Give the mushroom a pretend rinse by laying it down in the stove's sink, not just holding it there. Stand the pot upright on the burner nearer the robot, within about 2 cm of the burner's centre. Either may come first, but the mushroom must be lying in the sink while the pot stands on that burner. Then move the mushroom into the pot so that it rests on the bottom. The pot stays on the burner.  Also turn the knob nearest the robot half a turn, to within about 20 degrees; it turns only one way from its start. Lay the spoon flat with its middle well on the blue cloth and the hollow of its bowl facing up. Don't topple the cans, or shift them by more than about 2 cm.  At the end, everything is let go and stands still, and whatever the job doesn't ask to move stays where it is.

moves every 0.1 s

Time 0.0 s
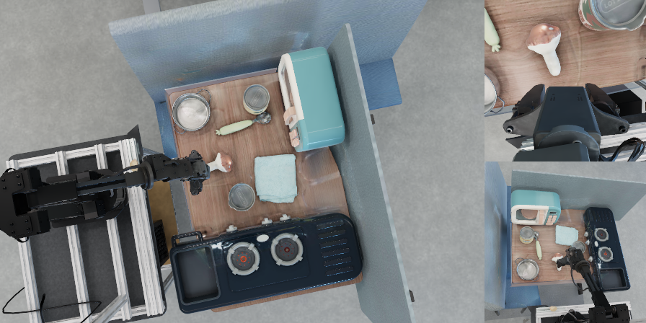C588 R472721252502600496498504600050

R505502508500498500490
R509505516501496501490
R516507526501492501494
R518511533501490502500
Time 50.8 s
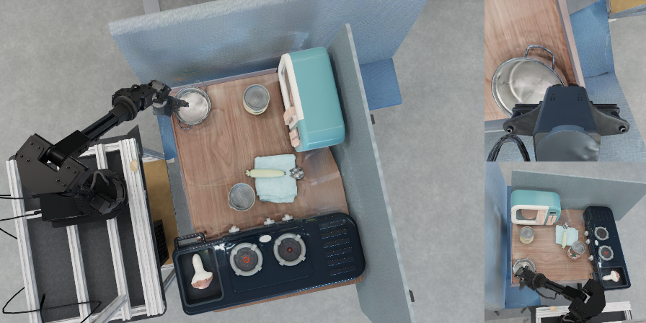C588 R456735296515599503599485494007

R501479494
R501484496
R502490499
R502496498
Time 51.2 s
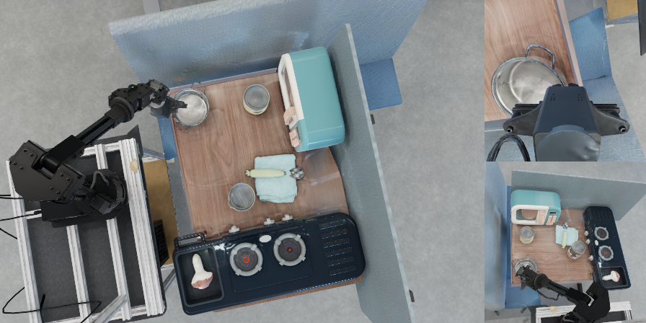C588 R455732295514599499599486494007

R502497497
R501497498
R502496498
R502497498
R501498499
hold
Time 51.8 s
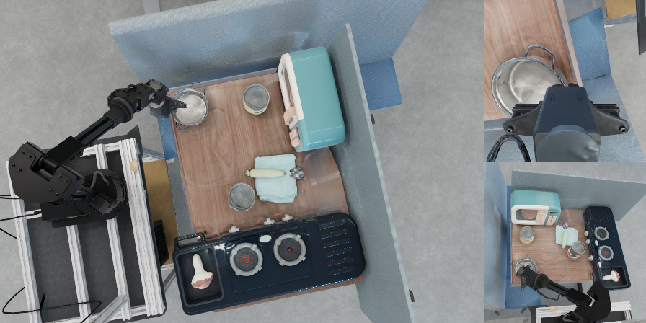C588 R455731295514599500599486494007

R501499499
hold
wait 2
R504494492
R507488483500501500494
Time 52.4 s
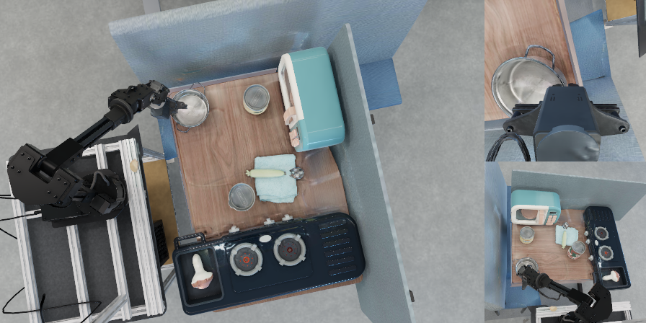C588 R456729293514599500599486495007

R512477469501503500494
R515470459500504500494
R519468453500506499494
R521468451501507499494
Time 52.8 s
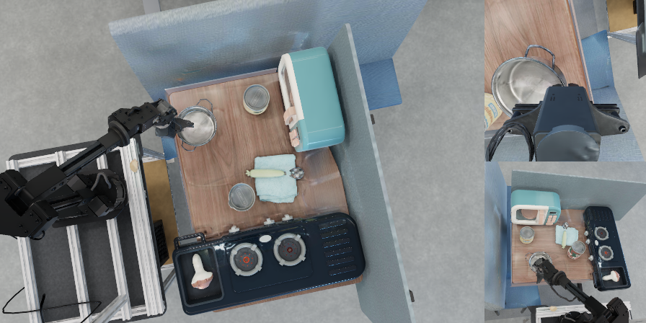C588 R461718279513599499599487494007

R518476454501507499494
R516483458501507499494
R514487462501506500494
R509493475500505500494
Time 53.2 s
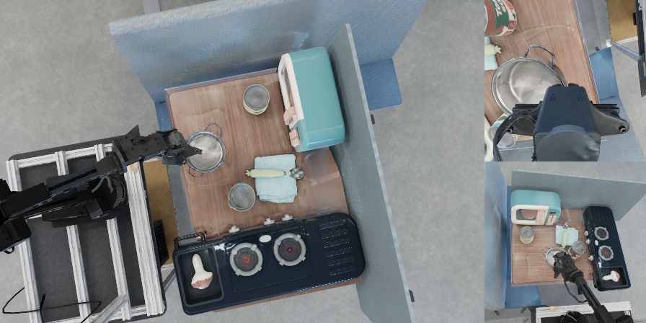C588 R467712264513599498599487489007

R509496473500505500494
R511497469500503500494
R513495462500505500494
R510496473500505499494
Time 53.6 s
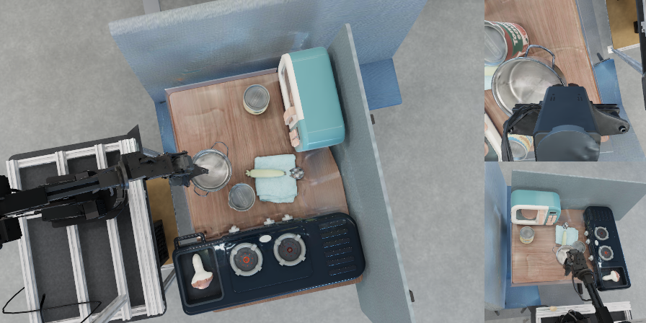C588 R470710254513599498598487488007

R510499473500505499494
R512500469500503500494
R515500462499505500494
R510501473500505500494
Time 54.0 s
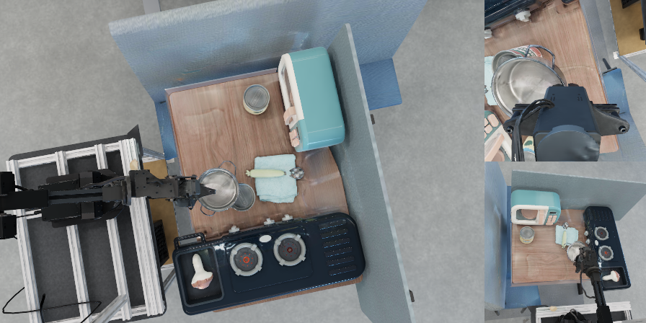C588 R475709243514599497598485486007

R509505473500505501494
R511505469500503500494
R514506462500504501494
R510506473500505500494
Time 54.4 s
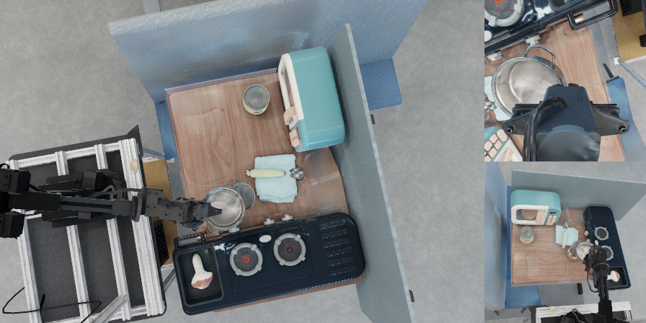C588 R478709232513599497598487484007

R510507473500505500494
R512509469
R515510462500504500494
R509509474500504501494
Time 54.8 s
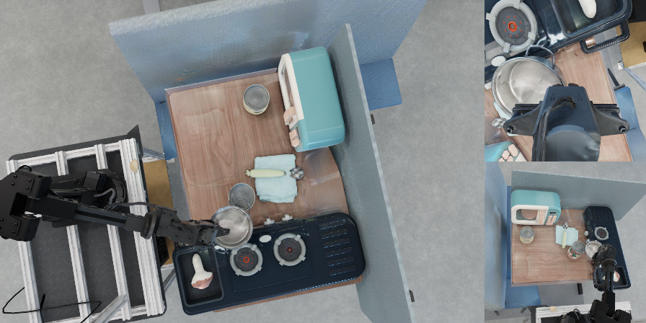C588 R482711222512599497597487481007

R509510474500504500494
R511512470
R514514464500503500494
R508512475500504501494
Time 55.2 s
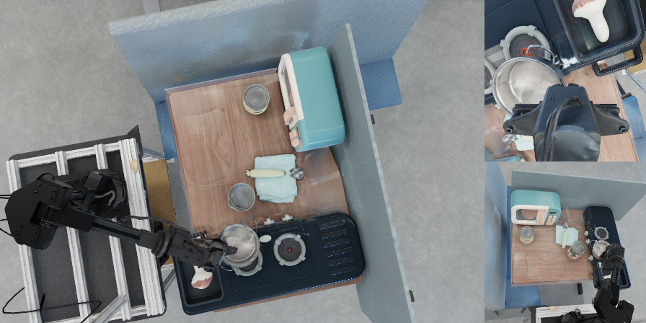C588 R486714212512599496597487480007

R507512478500503501494
R507513480
R508513479500502500494
R506513482
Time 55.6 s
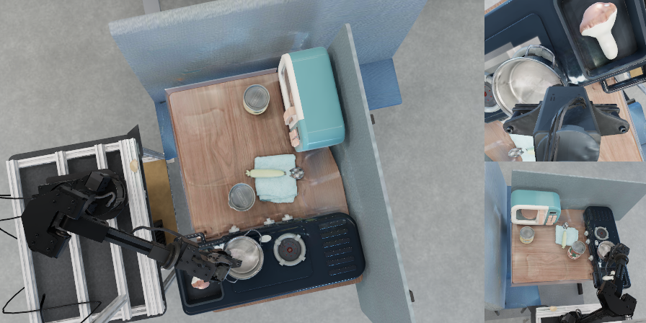C588 R489717205512599496597488478007

R506510486
R504508490
R502510494
R502511497
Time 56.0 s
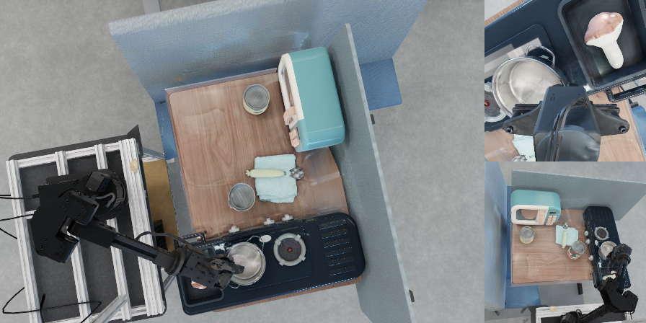C588 R490719202512599496597488478007

R502511499
R501512499
R500512499
R500511500
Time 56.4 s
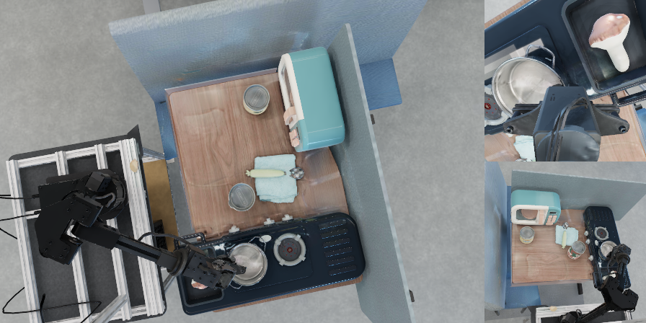C588 R491720201513599495596486478007

R499509500
R500507500
R499507501
R499507501
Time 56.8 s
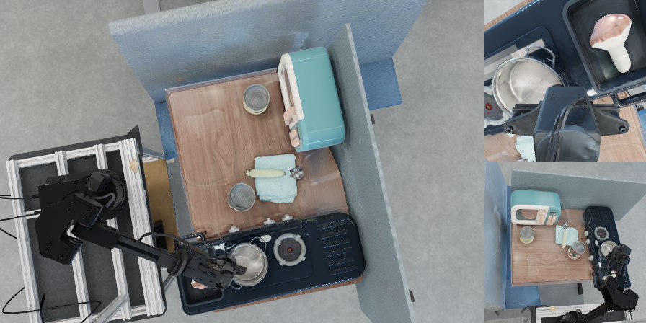C588 R491721201514599495596485478007

R499507501
R498506501
R499505501
R499504501
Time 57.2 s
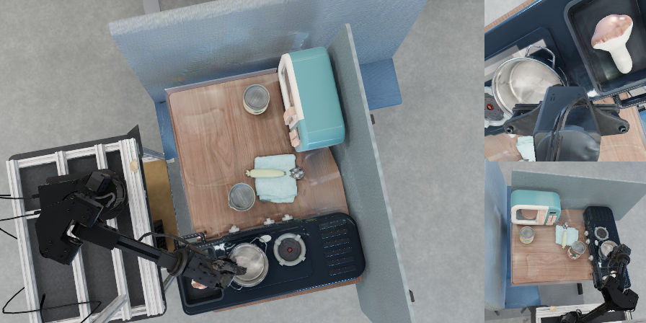C588 R492721200515599494596484477007

R499504501
R499503500
R499503500
R499503501
R500502501
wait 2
R499502501
hold
R500500500500501500518
R499500501500500500518
R500500501500500500514
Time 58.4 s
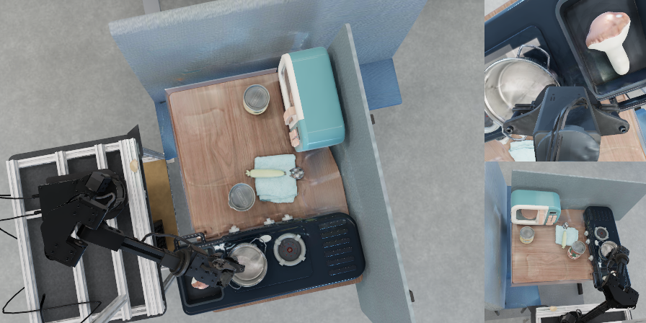C588 R490725201511599497597489477023

R504492498498500497500
R503492498499500497500
R503493499
R502495499
R500484500
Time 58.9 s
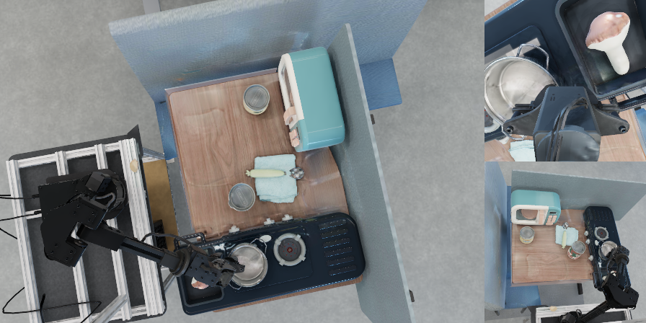C588 R490724201511599497597488477024

R498472500
R493469500498498500516
R490470498497497499516
R484482498495490501510
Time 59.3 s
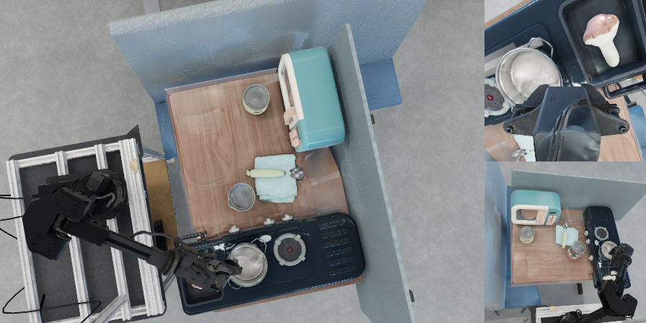C588 R488714202513599495597486482039

R478492496492485503500
R474500496491485504500
R473503496491485503500
R475507495491484503500
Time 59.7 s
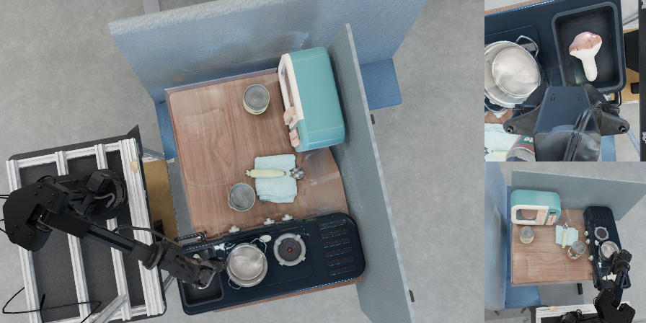C588 R479714201511598486599490507040

R478510495492485503500
R486508496495492502500
R489508497495493502500
R490509496494491503500
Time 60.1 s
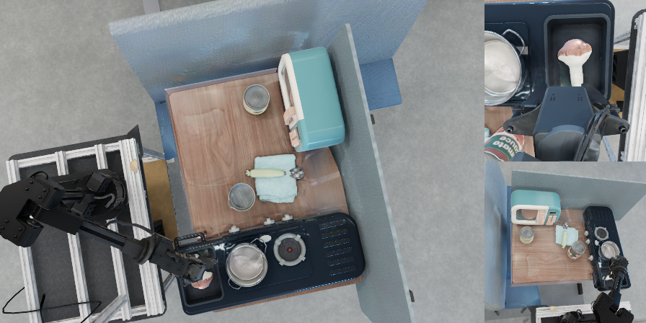C588 R474718200510597479597495522040

R490510498495491503500
R493507498497494502500
R495506498498497501500
R497506497
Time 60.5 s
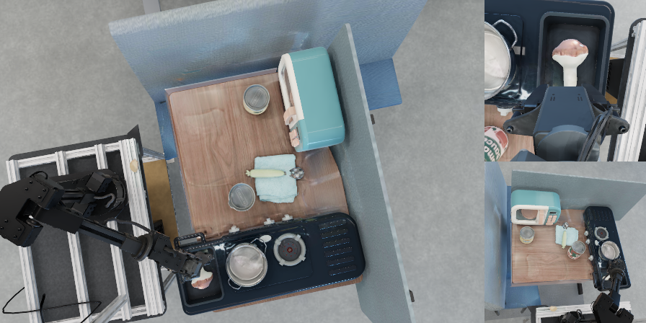C588 R472721200510596476596498529040

R496507497499499501500
R496508497
R496509497499499501500
R496508497
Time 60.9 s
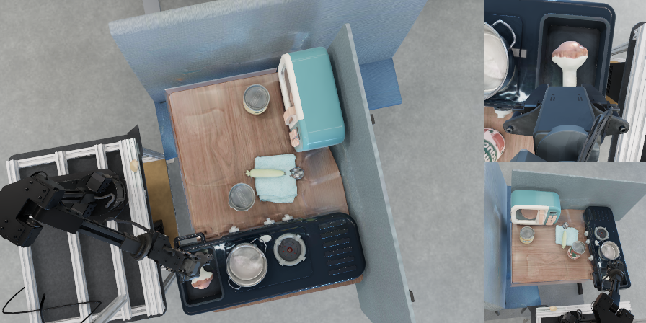C588 R472722199512596474595497531040

R496506498
R497504498
R497503498
R498502498
R498503498
R497503498
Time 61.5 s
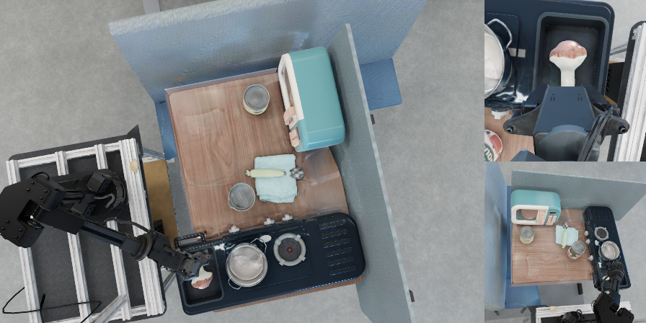C588 R471723199511596474595498531040

R499502499
R499502499
R500501500
hold
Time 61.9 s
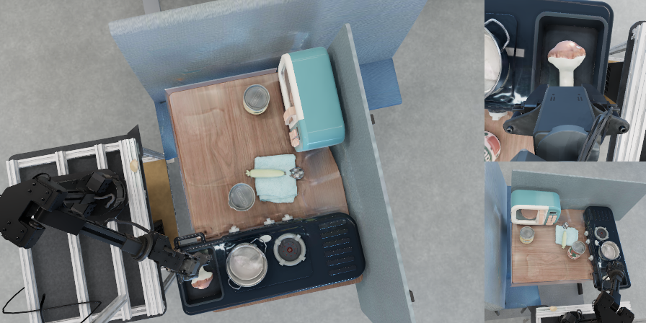C588 R471724198510596474595498531040

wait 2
R501509496500497501500
R503517492501495500500
R502522492501497501500
R501521492
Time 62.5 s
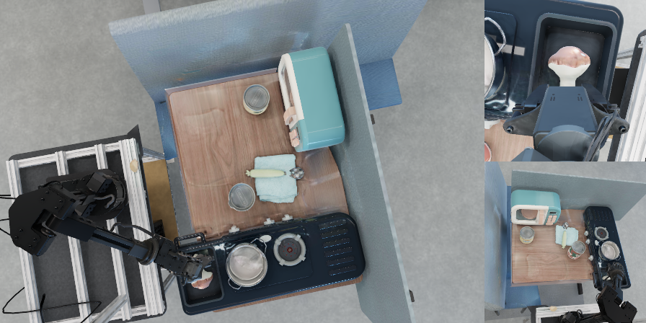C588 R472729196512596474593498536040

R501520495
R500518495
R500511497
R500504499
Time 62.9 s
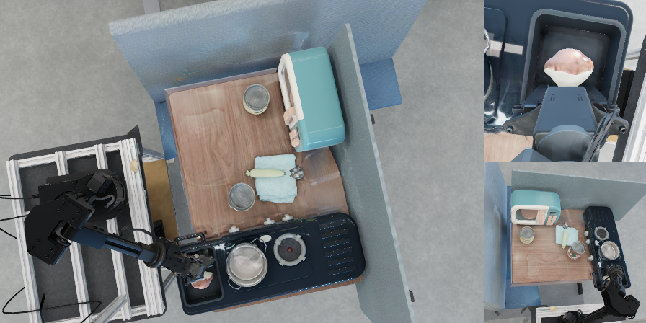C588 R472735194511596475593499537040

R500500499500500500468
R501499499500500499468
R501500500500500500480
hold
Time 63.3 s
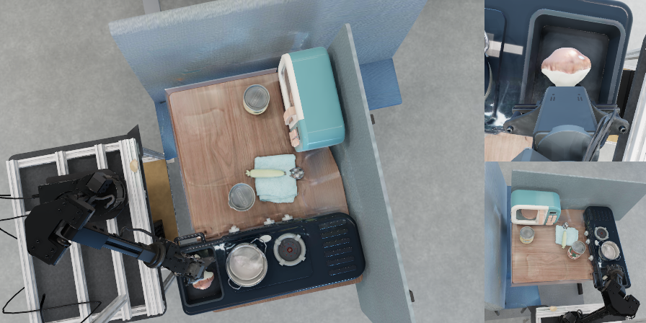C588 R472735194511596475593499537012

hold
hold
R501491500500500500504
R500482500
R499473501
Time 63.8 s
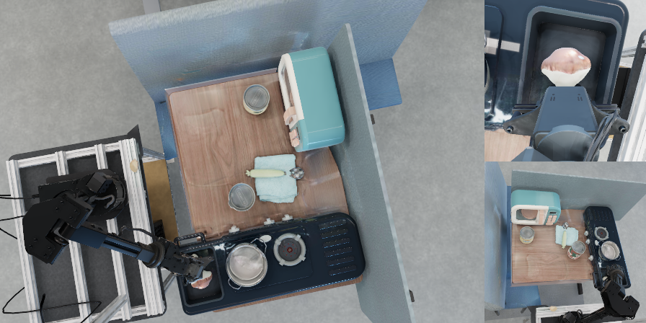C588 R471733195508597476593501537012

R502463499
R503473499
R503486499
R500496500
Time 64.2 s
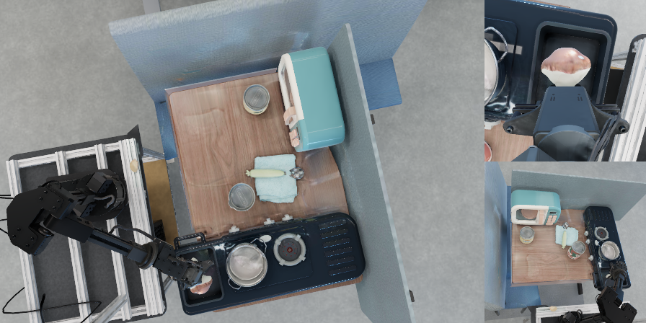C588 R472725194510596475593500537012

R500497500
R500497500
R500498500
hold
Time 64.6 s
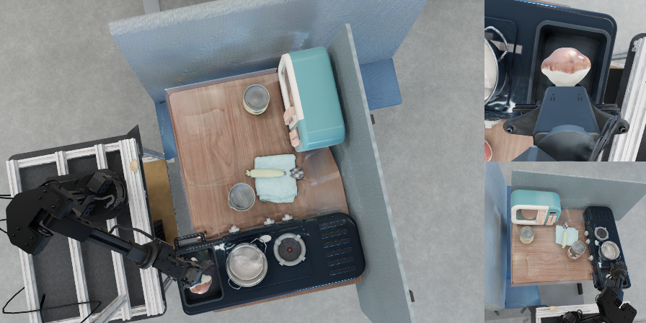C588 R472725194510596475593500537012

hold
hold
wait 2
R505491502502500500500
R511481504503498501500
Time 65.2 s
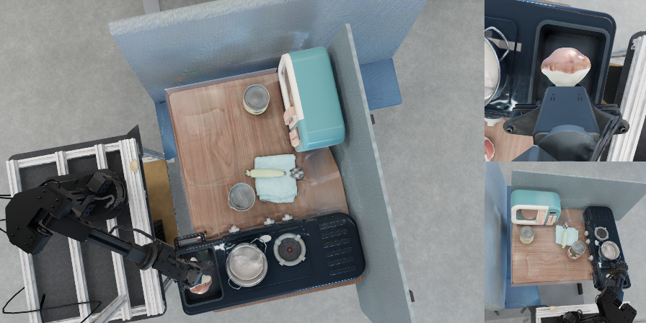C588 R472723194508597477593501536012

R524468506504496501500
R533461511505494502500
R539473513505494501500
R542490517504493501500
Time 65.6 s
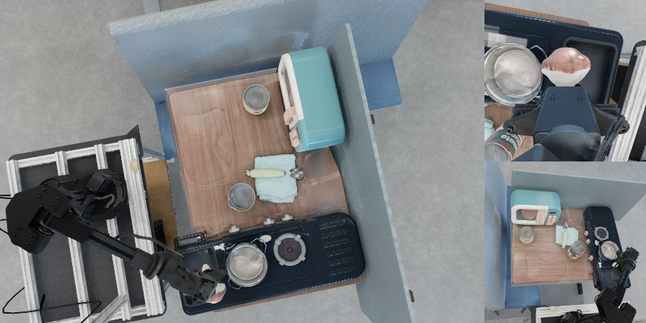C588 R481709194509598481593498537012

R538501518505494503500
R537512518505494504500
R535519517505495503500
R529522517505495503500
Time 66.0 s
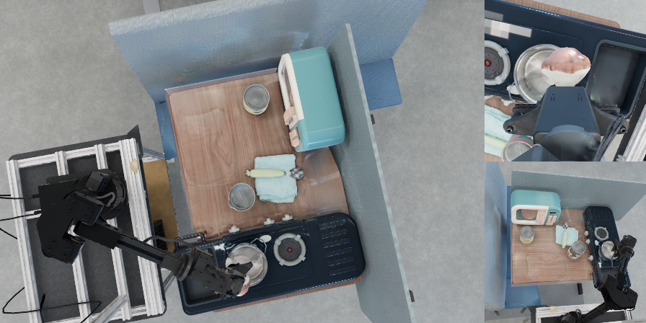C588 R495711198508599488591498542012

R518517513503496503500
R510517510501497502500
R506519509
R505520508
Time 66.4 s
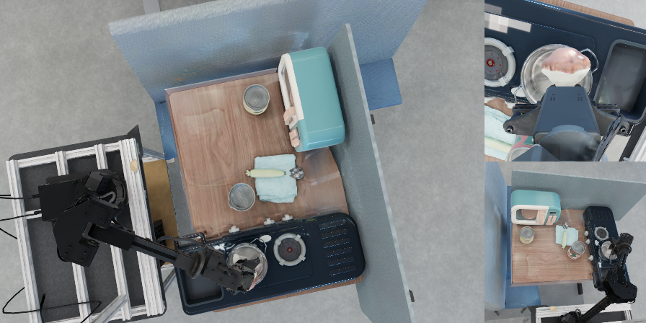C588 R498715199506599490590499544012

R505518508
R504516508
R504512508
R503512508
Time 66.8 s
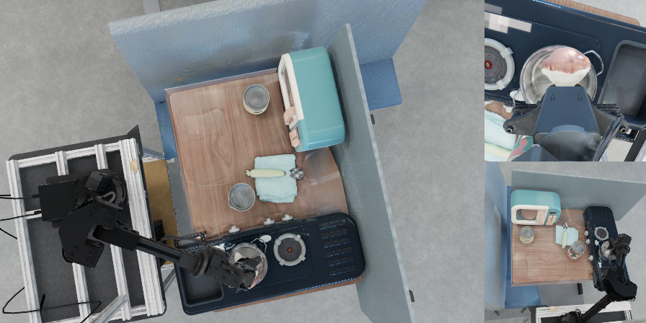C588 R499718199506599490590499544012

R503513508
R503514507
R502515507
R502513508
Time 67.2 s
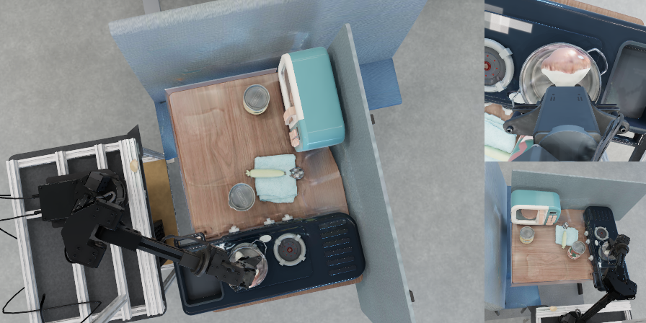C588 R499720199507599490590498544012

R501510507
R501508507
R502507507
R502507506
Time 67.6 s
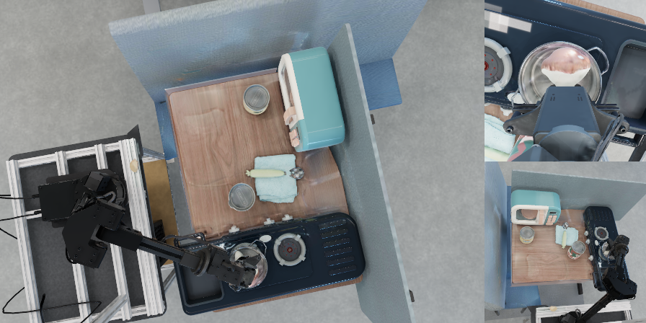C588 R499721200506599490590499544012

R502507507
R502505506
R501503505
R501501502
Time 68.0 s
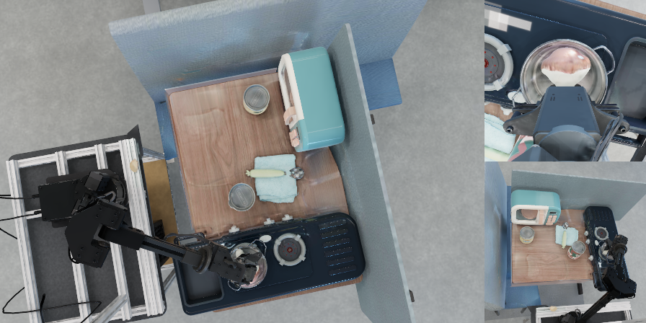C588 R500722201506599491589499545012

hold
hold
hold
R500500501500500500518
R500500500500500500518
